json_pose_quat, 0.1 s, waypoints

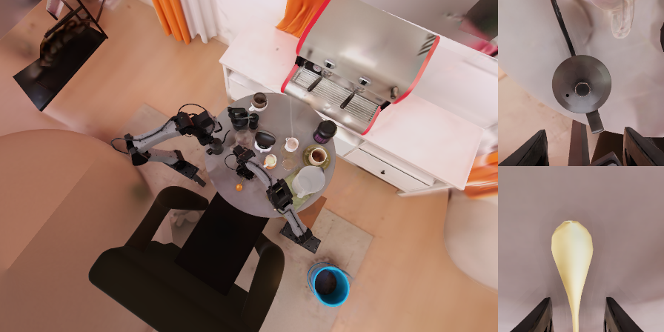R 131 36 14, -28 -2 -96, 7 -100 0, 35. L 187 280 195, 22 -15 -96, -50 -87 2, 50. Camera -78 -115 1263, 22 13 -97, 51 -86 0
{"right": {"position": [0.131, 0.036, 0.014], "rotation": [0.003, 0.990, 0.036, -0.140], "gripper": 0.035}, "left": {"position": [0.187, 0.280, 0.195], "rotation": [0.046, 0.958, -0.254, 0.127], "gripper": 0.050}}

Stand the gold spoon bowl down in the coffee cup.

{"right": {"position": [0.133, 0.038, 0.015], "rotation": [-0.002, 0.991, 0.038, -0.131], "gripper": 0.036}, "left": {"rotation": [0.043, 0.959, -0.252, 0.126]}}
